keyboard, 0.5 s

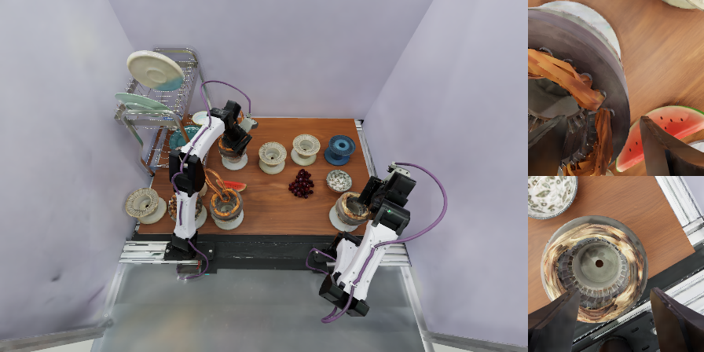R 393 713 317, 35 71 60, 86 0 -50, 56. L -121 818 619, 27 93 23, 68 -1 -74, 56. Camera 961, 1 86 50, 100 -1 0

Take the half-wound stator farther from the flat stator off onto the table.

L> d2 f10 w2 k1
